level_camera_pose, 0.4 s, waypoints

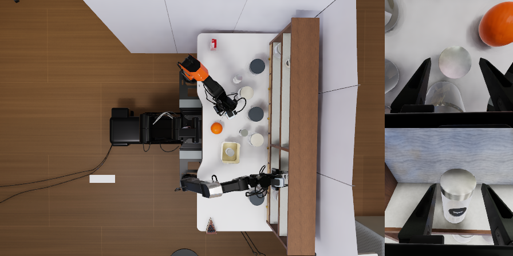R 492 1642 -295, 98 21 -1, 0 -1 -100, 54. L 203 1900 42, 24 86 -44, -87 -1 -49, 65. Camera 2001, 1 100 -3, 100 -1 0
R623910176598521499500499400054 L551975261524586456413499451065

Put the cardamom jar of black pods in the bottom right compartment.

R611915180593536512513500401055 L551966270531580449415500448066
